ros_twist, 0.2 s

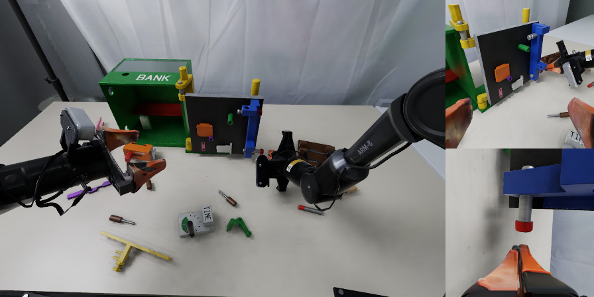R 401 -161 50, 86 18 -48, 49 -2 87, 0. L 277 145 194, 63 -73 -26, -76 -65 -2, 100. Camera -14 -12 481, 72 0 -70, 0 -100 0

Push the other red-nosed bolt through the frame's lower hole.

right_twist: {linear: {x: -0.002, y: 0.000, z: -0.001}, angular: {x: 0.00, y: 0.00, z: 0.00}}
right_gripper: {position: 0.000}
left_twist: {linear: {x: 0.000, y: 0.000, z: 0.000}, angular: {x: 0.00, y: 0.00, z: 0.00}}
left_gripper: {position: 0.100}
